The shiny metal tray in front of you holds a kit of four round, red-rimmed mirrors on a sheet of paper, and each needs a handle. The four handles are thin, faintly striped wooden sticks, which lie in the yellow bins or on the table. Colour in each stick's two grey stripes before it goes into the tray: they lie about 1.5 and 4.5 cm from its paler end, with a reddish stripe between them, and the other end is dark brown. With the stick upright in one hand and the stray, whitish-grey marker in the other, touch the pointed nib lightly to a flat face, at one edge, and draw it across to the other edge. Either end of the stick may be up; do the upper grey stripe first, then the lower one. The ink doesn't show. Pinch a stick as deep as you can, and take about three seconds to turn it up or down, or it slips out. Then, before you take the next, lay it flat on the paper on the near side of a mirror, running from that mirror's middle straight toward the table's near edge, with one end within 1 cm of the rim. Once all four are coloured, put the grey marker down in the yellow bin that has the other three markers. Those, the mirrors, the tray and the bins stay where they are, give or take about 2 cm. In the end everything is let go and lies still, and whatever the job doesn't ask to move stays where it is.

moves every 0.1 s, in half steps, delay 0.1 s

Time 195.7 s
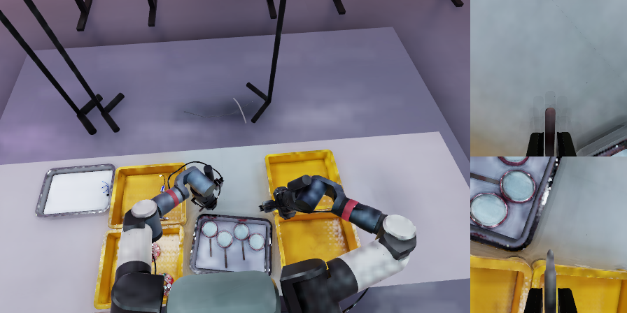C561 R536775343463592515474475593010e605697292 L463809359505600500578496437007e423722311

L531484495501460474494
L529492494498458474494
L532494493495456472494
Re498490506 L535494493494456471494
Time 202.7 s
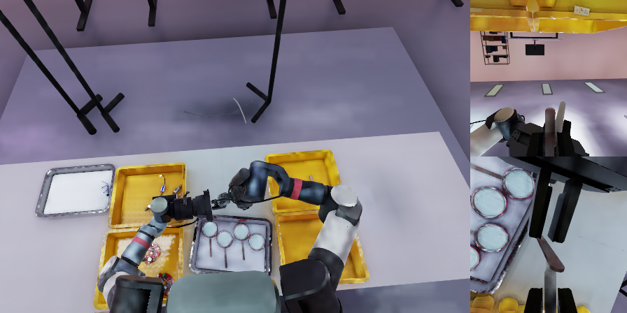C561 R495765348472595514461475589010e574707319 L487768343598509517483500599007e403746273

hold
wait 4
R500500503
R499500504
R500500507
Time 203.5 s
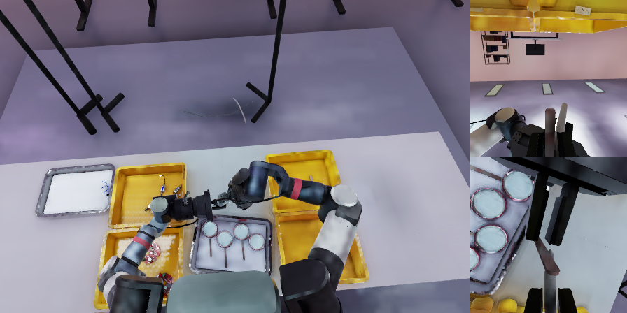C561 R495765349472595514461475589010e574707319 L486768344598509517483500598007e403746273

R500500507
R509510501
R517518497
R515538486
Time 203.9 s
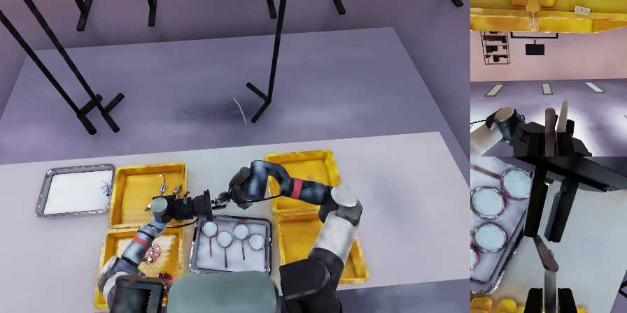C561 R497766349472595514461475589010e575708318 L486768344598509517483500598007e403746273

R507554476
R498538479
R491510491
R487498501
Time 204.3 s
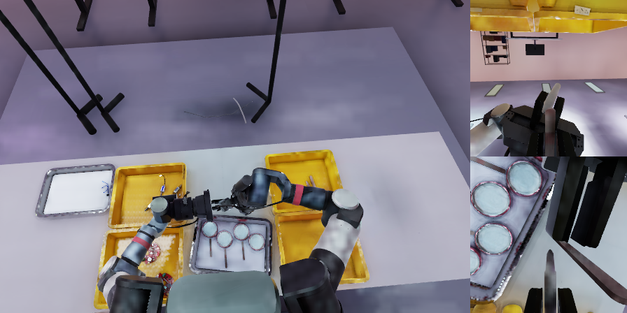C561 R497773346472595514461475589010e576711317 L486768344598509517483500598007e403746273

R489498502
R494500501
hold
hold
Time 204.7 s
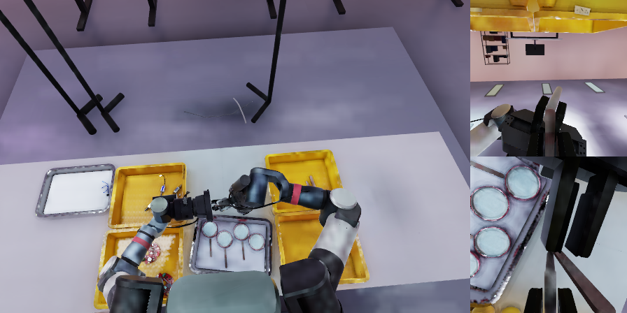C561 R496772346472595514461475589010e575711317 L486768344598509517483500598007e403746273

hold
R497502500
R496502499
R497500500
R496500502
R498500503
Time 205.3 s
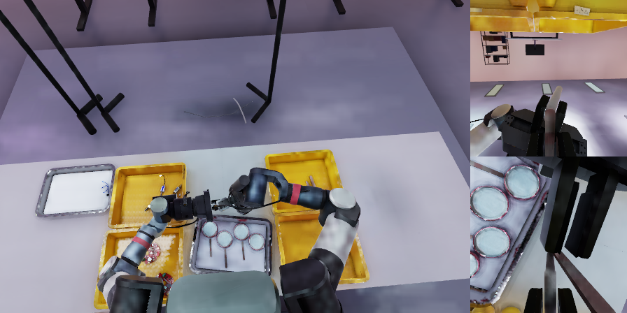C561 R495773347472595515461475589010e574711317 L486768344598509517483500598007e403746273

R496500502
R496500502
R498498503
R498498503
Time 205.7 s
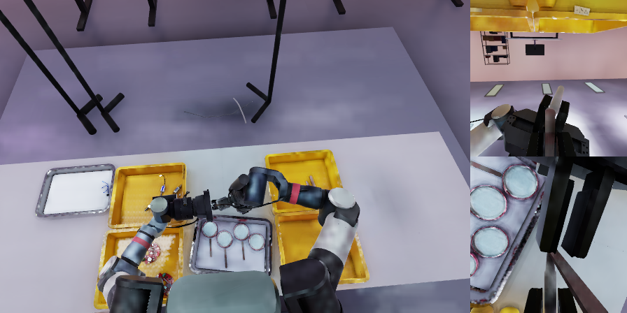C561 R495773347472595514461475589010e574711318 L486768344598509517483500598007e403746273

R498498503
R496500502
R495498504
R498498503
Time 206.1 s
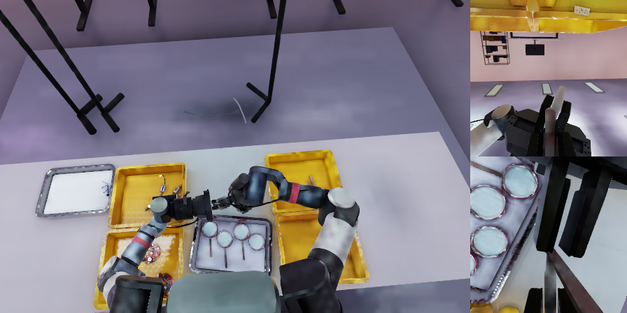C561 R495773348473595514461475589010e574711318 L486768344598509517483500598007e403746273

hold
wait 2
R498498503
R497498508
R496498509
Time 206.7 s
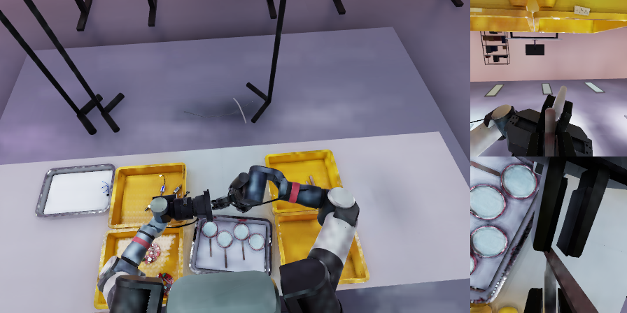C561 R495772349472595514461475589010e574711318 L486768344598509517483500598007e403746273

R497500508
R505500506 L507506497502500504494
R513500506 L513512495507500507494
R522506511498506499491 L524520487512502514494
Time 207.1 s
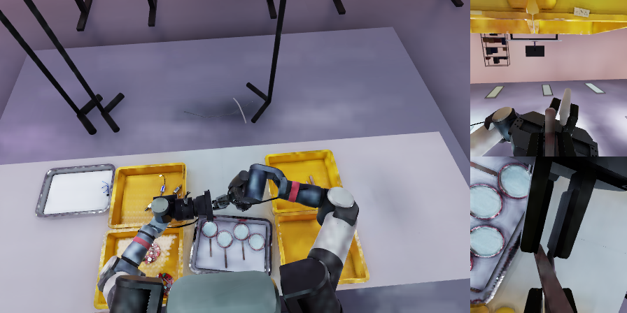C561 R495772350472595514461475588010e574711318 L488769343598511518483497598007e403746273

R526512511497512500491 L533528481516504519494
R540520516497520500491 L536534477520506524494
R553526518494526498491 L538538478522506528494
R561530521493528500491 L538534478522508525494
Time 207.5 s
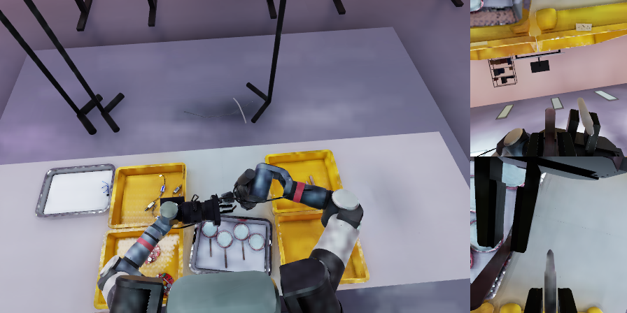C561 R503776353474595515473478594010e578711315 L495777339595526517488480597007e403746273

R560530523493528500491 L536532477522510525494
R564532523493530500491 L533532477522510525494
R561532521493530503491 L531530478520510524494
R564532521492530501491e522516476 L528530478520510524494
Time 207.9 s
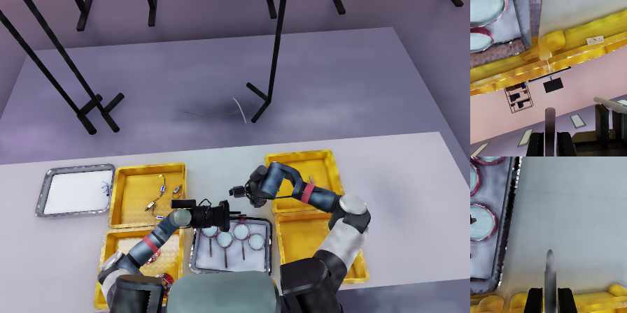C561 R515783358476596515493483598010e583712312 L502784334590541516500465594007e404745276

R564532521493530500491e518516478 L526528477520512524494
R561532521494530501491 L527528475519514525494
R563532522493530503491 L526528477519516525494
R564532521493530503491 L526526474520518524494
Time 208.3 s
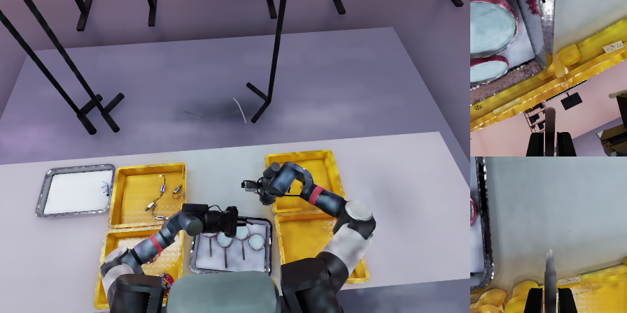C561 R528789362478596515515488598010e586714308 L508790330582555514516453587007e406745280

R564532521493530503491 L524528473520518524494e527510507
R562532519493530503491 L525526471519518525494e531510508
R561530521495530504491 L525524471517518524494
R561532521495530504491 L522522472517522524494
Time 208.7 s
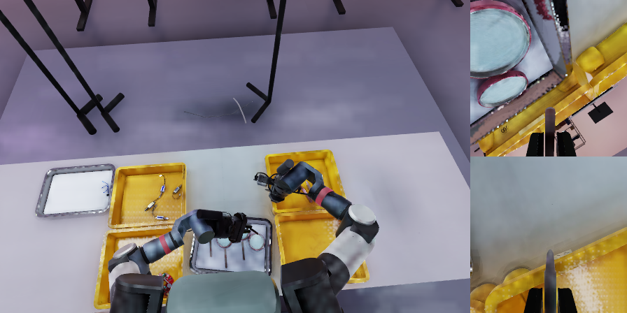C561 R540796367478596516536493593010e588716305 L512797324572568513537447576007e411746282

R562532519495530504491 L520522472516522526494
R558534519494528505491 L518518474514522525494
R555538519494528505491e490526493 L518518471514524525494
R551540519497528505491e485528494 L514518470513524526494
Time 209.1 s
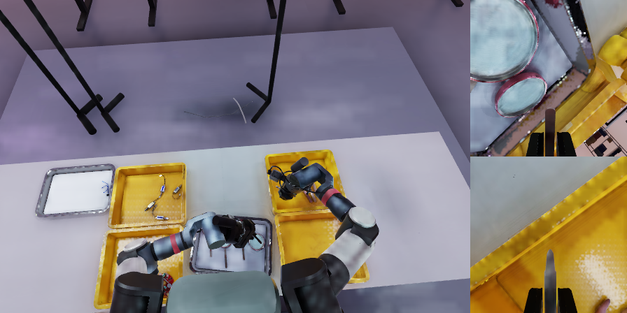C561 R553803372479596517555498583010e588719304 L516801318559580510559448562007e418746287

R545542512497524505491 L514518470512526528494
R530534509498514503491 L512514472512528528494
R515528506 L512512469513528526494e547494521
R503514502 L510510468510530527494e549490520
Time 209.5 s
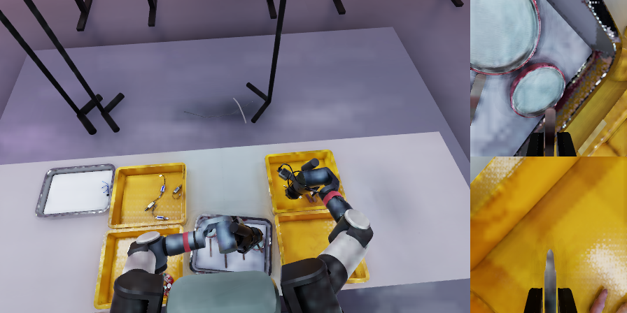C561 R560810374479596518564500577010e585722304 L518805311543590507579458544007e428744292

R500504500 L510510465508532527494
L509506467506532529494
L505504465505534531494
L506510470504532525494
